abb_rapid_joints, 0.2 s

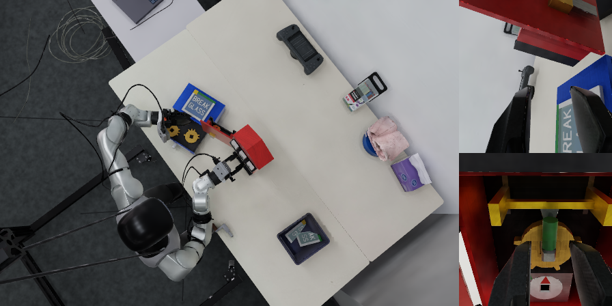R joints -41 5 35 -11 17 36 -56, 372 18 193, 100 -1 0, -1 -100 0, 25. L joints -53 88 -92 31 2 -60 43, 305 253 140, 79 -60 -14, -33 -21 -92, 27. Camera 229 -99 1504, 9 12 -99, 80 -60 0
T_ROB_R: MoveAbsJ [-41.2,5.2,35.1,-10.8,16.7,36.0,-55.5], vmax, fine, tool0;
T_ROB_R: g_MoveTo 24.9;
T_ROB_L: MoveAbsJ [-53.2,88.2,-91.7,31.4,2.3,-59.9,43.3], vmax, fine, tool0;
T_ROB_L: g_MoveTo 26.9;

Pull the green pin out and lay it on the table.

T_ROB_R: MoveAbsJ [-42.4,4.9,33.8,-8.7,17.1,34.7,-54.0], vmax, fine, tool0;
T_ROB_R: g_MoveTo 25.1;
T_ROB_L: g_MoveTo 27.7;
